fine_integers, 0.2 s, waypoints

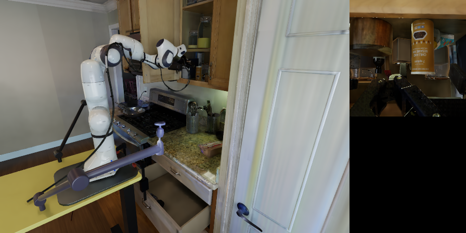R 743 63 621, 87 3 -49, -4 100 0, 63. Camera -232 -983 725, 57 74 -34, 79 -61 0
74350,6312,62127,-443,20833,191,6252

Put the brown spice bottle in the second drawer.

75825,6538,61926,-400,20962,154,6167
